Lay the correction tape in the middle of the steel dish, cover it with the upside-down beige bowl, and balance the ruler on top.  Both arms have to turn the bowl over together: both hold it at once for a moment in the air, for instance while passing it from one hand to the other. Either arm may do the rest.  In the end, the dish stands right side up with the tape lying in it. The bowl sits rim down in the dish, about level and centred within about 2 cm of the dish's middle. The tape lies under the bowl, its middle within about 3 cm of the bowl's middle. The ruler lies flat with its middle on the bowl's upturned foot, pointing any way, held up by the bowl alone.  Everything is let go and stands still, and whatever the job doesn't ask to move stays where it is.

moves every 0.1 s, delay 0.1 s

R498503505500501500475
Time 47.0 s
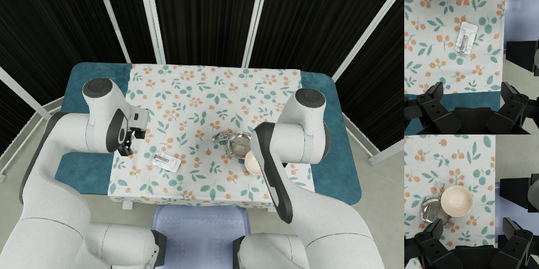C565 R565716331502600497494497400085e557630215 L439714340501600502493502400085e432631220

R496507510500502500475
R492515522500504500478
R487523531500506500487
R486524531499506501500
R484528534498506501500
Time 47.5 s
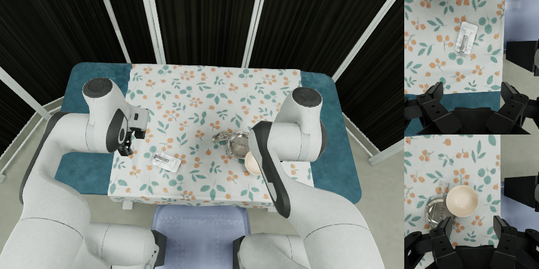C565 R564719337502600499490500400060e557628221 L439714340501600502493502400085e432631220

R483529537498507501500
R482531541499508501500
R484526533498507501500
R484529533498507502500
R484531534499507502500
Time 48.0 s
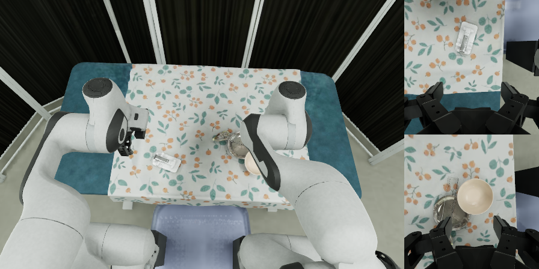C565 R560728347503600499484500401060e557624235 L439714340501600502493502400085e432631220

R483534537499508502500
R486529530499507502500
R486532530498507502500
R486535531499507501500
R485539533499508501500
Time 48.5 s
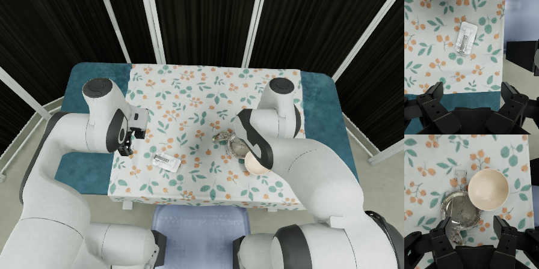C565 R557737358501600500477500403060e557623250 L439714340501600502493502400085e432631220

R487533527499507501500
R489536524499506501500
R491536522499506501500
R493535520500506500500
R493533517499506500500
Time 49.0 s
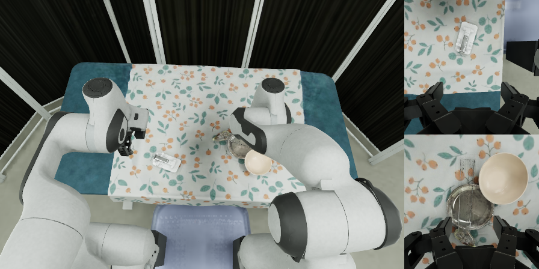C565 R553749366500600500470500405060e558624264 L439714340501600502493502400085e432631220

R495526514499504500500
R496522512499503499500
R497519510500503499500
R497517508500503499500
R497516507
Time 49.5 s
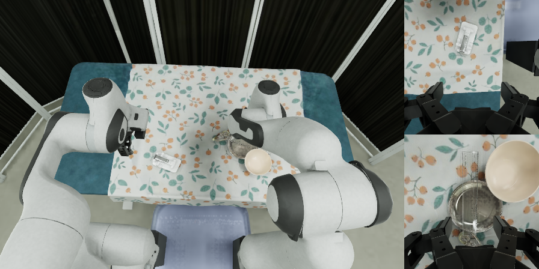C565 R552756369499600499466499406060e558626273 L439714340501600502493502400085e432631220

R497515506
R497515506500502499500
R497513506
R497512505
R497511504
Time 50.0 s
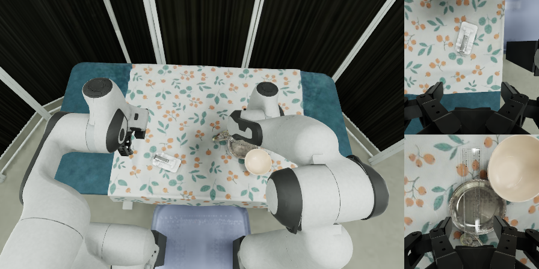C565 R552760370500600500464500407060e559627276 L439714340501600502493502400085e432631220

R497509504
R497507503
R498506503
R498505503
R498505503
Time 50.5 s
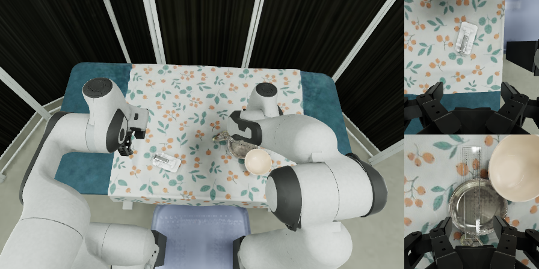C565 R552761371500600500464500407060e559627278 L439714340501600502493502400085e432631220

R498505503
R498504502
R499503501
hold
hold
